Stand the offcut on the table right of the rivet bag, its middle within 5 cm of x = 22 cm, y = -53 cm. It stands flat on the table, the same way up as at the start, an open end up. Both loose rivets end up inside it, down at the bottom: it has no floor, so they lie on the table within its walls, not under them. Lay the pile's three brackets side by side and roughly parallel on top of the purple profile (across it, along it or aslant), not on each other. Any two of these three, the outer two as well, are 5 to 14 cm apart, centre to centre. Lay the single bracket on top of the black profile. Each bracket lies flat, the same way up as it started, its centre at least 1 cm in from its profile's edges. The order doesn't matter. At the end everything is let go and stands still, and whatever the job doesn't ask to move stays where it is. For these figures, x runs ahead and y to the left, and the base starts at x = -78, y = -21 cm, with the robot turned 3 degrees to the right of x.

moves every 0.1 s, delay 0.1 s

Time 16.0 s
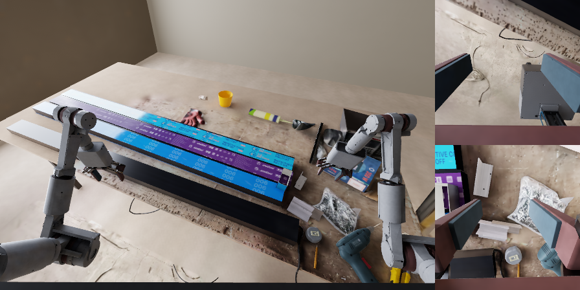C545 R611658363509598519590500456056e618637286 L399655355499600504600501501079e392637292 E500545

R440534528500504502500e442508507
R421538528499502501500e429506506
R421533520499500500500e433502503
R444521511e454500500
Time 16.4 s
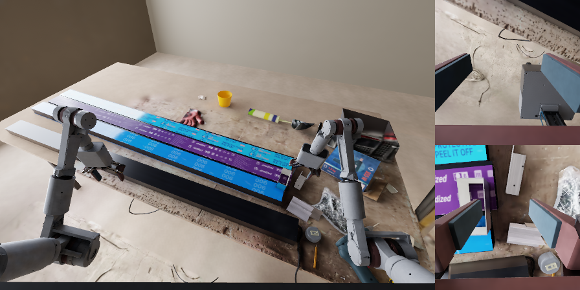C545 R587671374509598518588500452056e598640289 L398655355499600504600501501079e392637292 E500545

R476508503e480500499
R495501500
hold
hold
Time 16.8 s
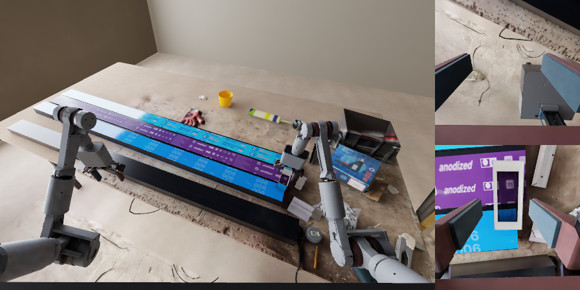C545 R577675376509598518588501453056e588640289 L399655355499600504600501501079e392637292 E500545

hold
R502505502501501499505
R503510503501501499505
R503511501
R503508501
R502508501500501500493
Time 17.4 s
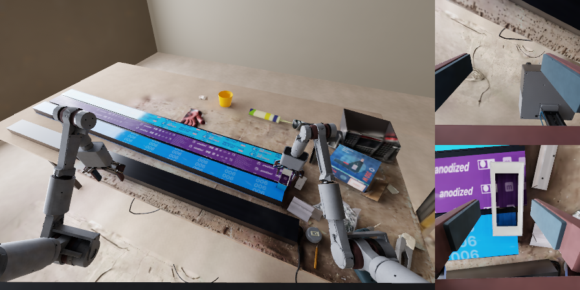C545 R578678377510598519588500452060e588641287 L399655355499600504600501501079e392637292 E500545

R501508501500501499493
R501508501500500500494
R501507501
R501506501
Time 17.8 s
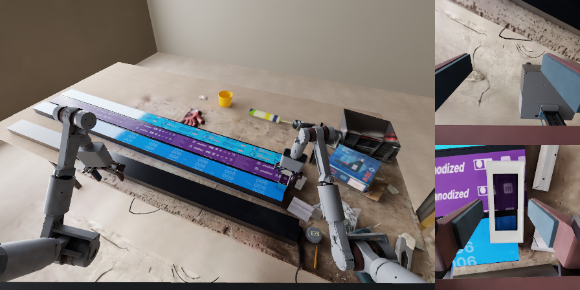C545 R579681377511598519587500451054e589641287 L399655355499600504600501501079e392637292 E500545

R501506501
R501505501
R501505500
R500503500
